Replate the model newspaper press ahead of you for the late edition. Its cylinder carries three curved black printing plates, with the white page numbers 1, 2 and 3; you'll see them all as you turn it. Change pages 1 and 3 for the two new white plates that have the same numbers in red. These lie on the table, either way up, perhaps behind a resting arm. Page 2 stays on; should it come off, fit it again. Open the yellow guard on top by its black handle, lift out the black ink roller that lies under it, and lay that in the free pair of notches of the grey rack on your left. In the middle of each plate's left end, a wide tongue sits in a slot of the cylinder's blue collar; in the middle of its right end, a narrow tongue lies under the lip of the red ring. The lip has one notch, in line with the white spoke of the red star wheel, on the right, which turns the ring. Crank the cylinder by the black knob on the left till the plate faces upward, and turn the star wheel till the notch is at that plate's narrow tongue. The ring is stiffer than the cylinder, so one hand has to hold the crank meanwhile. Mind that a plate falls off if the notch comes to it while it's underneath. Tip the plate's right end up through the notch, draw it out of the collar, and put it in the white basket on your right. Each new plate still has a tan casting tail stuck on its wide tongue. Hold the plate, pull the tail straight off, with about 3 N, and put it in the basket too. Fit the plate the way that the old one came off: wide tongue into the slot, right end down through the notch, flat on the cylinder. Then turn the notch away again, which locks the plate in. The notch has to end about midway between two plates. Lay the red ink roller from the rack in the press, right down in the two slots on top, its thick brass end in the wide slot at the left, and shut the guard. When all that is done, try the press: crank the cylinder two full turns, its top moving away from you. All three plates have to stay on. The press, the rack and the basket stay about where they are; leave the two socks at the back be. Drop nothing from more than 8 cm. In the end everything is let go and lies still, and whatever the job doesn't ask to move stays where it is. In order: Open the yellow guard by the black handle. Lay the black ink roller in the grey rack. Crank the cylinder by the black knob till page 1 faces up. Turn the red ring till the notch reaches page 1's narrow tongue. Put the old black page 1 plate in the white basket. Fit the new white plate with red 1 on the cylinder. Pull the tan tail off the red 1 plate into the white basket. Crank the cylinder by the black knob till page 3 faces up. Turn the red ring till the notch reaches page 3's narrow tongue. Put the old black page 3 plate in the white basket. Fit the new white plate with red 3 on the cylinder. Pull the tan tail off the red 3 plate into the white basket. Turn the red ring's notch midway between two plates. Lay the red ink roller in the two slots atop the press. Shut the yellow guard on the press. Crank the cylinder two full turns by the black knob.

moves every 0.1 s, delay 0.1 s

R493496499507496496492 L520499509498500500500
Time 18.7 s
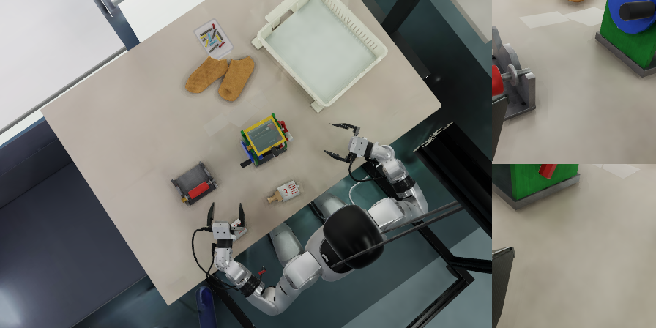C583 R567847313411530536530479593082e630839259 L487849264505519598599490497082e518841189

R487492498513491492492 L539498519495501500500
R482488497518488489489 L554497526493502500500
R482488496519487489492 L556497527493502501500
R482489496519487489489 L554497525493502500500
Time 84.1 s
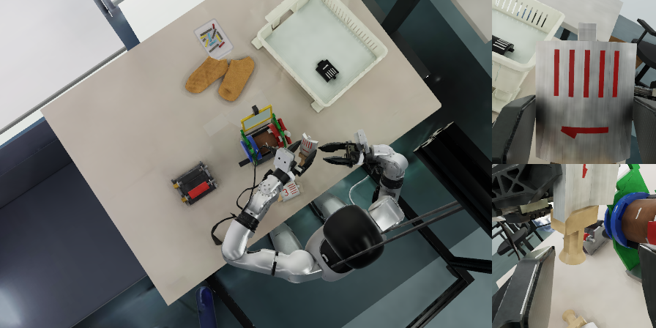C583 R558823298400494505501551586041e612848266 L548814303566511574572464441050e492808231

R498500493499497501500e507498496 L502485505507499499490e502508504
R498501494499497501500e507498496 L500488502505499500490
R498501494498497501500 L501489501504500501490
R498501494498497501500 L502489500504500500490
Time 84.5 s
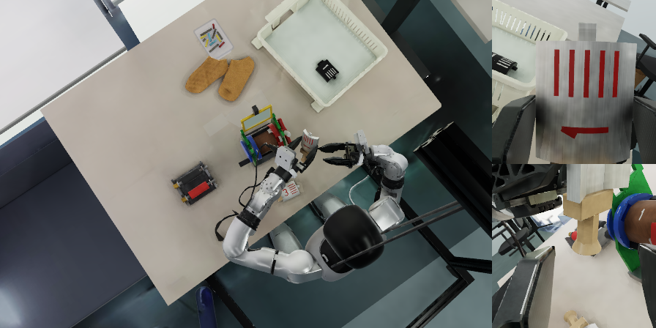C583 R558823297400493504500551586041e613848265 L548813305564506576573465441050e493811232

R499501494498497500500 L502490499504501500490
R499501494498497500500 L502489499504501500490
R499501495498497500500 L503489499504501500490
R499501495 L502490499503501500490
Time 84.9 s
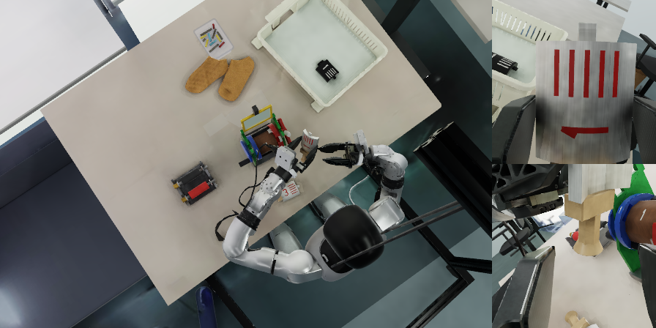C583 R558823297400493504500551586041e613848266 L548813305564506576573465441050e493811232

R499501495 L502490499503501500490
R499501495 L502490499503501500490
R499501495 L502489500504500500490
R499501495 L502489500504500500490
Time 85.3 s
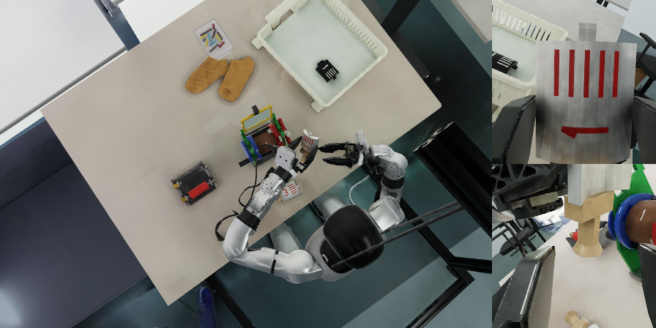C583 R558823297400493504500551586041e613848266 L548813305564506576573465441050e493811232

R499501495 L502491500503500500490
R499501495 L502491500503501500490
R499501495 L502492499503501500490
R500501496 L501492499
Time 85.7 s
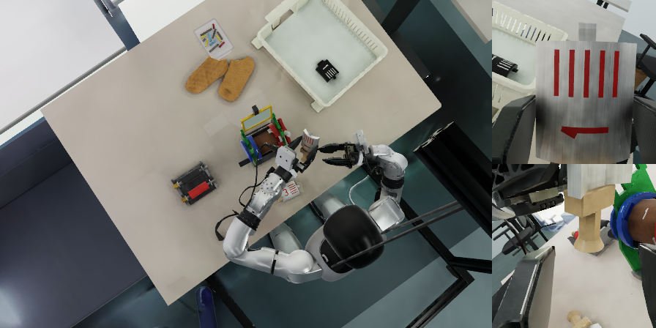C583 R558823297400493503499552585041e613848266 L549812305564506576573466441050e493811232

R500500498 L501493500
L501493500
L501493500
L501493500
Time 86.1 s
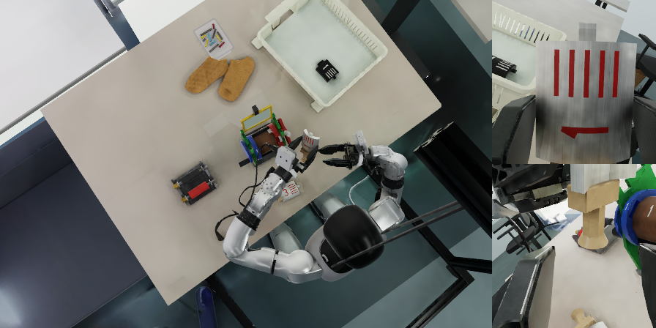C583 R558823296400493501498553585041e613848265 L549812305565506576573466441050e493811232

L501493500
L501493500
L501493500
L501494500
L501496500
L501498500
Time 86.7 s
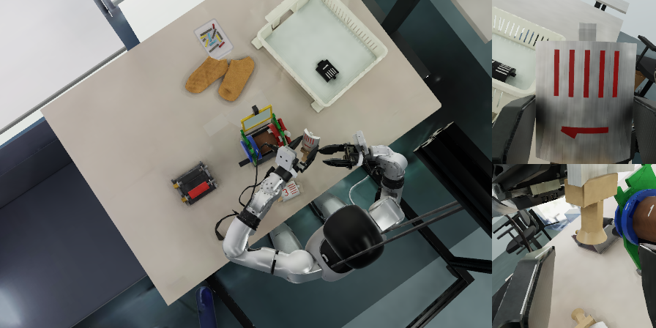C583 R558823296400493501498553585041e613848265 L549811305565505576573467440050e493811232

hold
hold
R487500499501499501500
R474501499
R470502499
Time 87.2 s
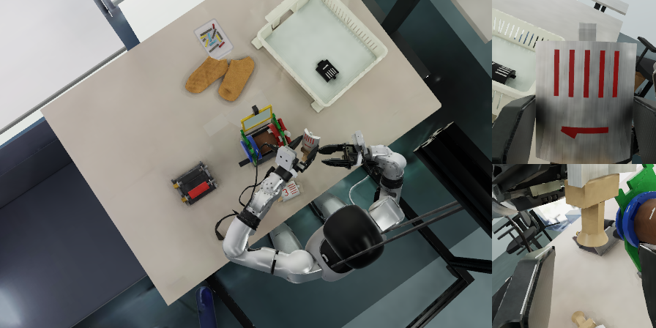C583 R555822296400492501497552585041e612848266 L549810305565504576573467440050e493811232

R474502499500499499500e490501505
R478501499e495500505
R479499498 Le501507500
R486499498499499501466 Le501507500
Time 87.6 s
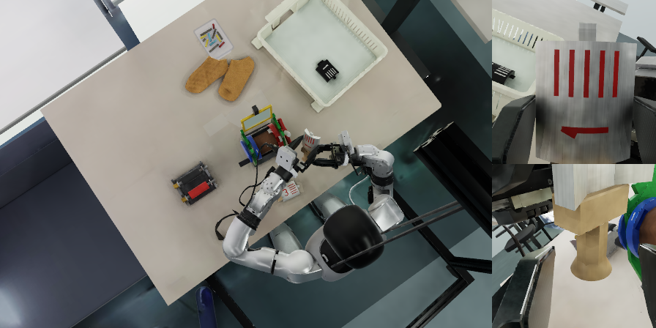C583 R546823296400493500497551586041e607849268 L549810305565504576572467440050e493811232

R494500498499499501466
R498501500500500500481 L498502500
R499501500500500500491 L498503500
R499501500500500500491 L498503500
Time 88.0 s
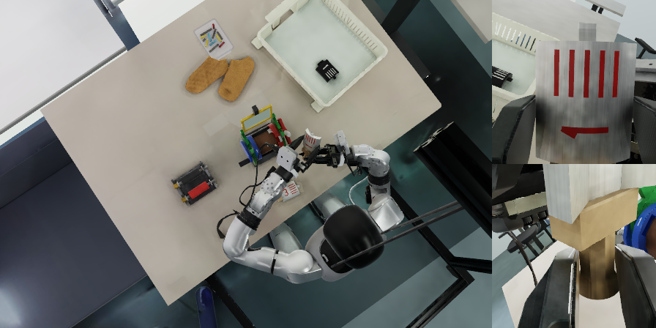C583 R544822296400493499495551586017e606849269 L549809305565503576572467439050e493812233

R499501500499500500491 L499503500
R499507496 L499503500
R499512493 L499502500
R499511494 L498501501
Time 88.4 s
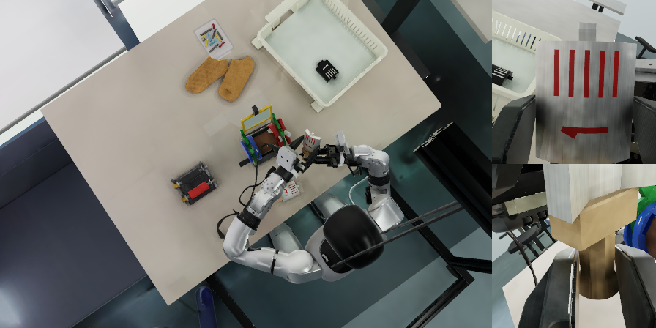C583 R544824295400492499495552585017e606849268 L549810305565504576572467439050e493813233

R498509495
R498508494
R499509493 Le501507500
R499504495 Le501508500
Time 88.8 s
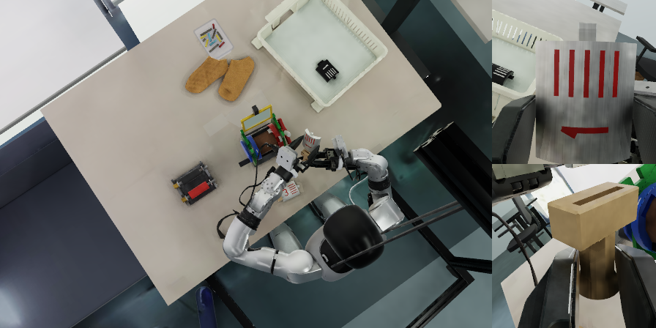C583 R544828293400493500496553585017e608850263 L549810305565504576572467439050e493813233

R498504495
R498505495
R499507495 L500503500
R499506495 L500503500
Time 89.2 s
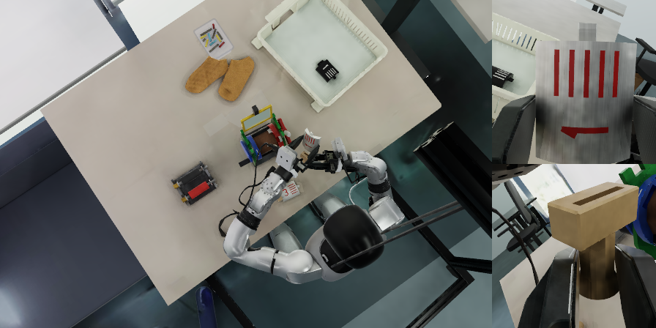C583 R544830292400493500496553585017e609851261 L549809305565503576572467439050e493814233

R499505495 L500502500
R499502496
R499500498 Le501506500
R499500498 Le501506500
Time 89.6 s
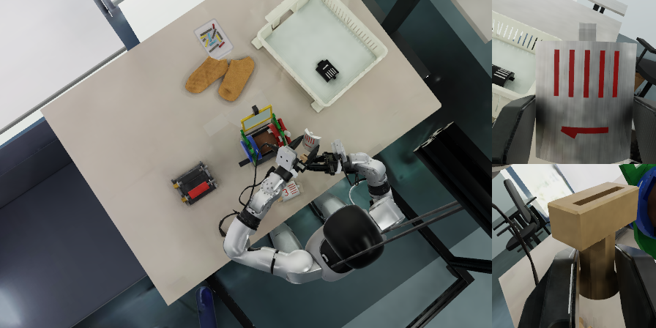C583 R544831291400493500496552585017e609851259 L549810305565504576572467440050e493815233

R499500498
R499500498
hold
hold
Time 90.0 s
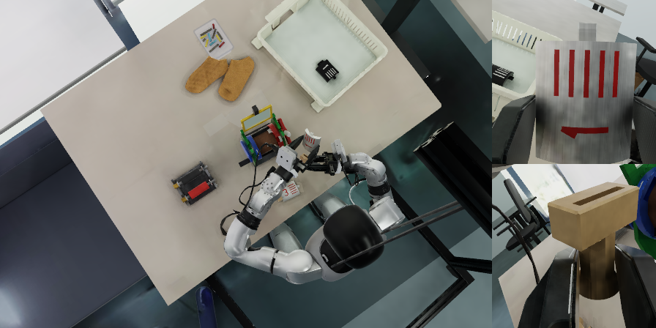C583 R544831291400493500496552585017e609851259 L549810305565504576572467439050e494816233

hold
hold
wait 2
R515500509502502497490 L492507500500502510490
R531501519504504493490 L485513500500504520490
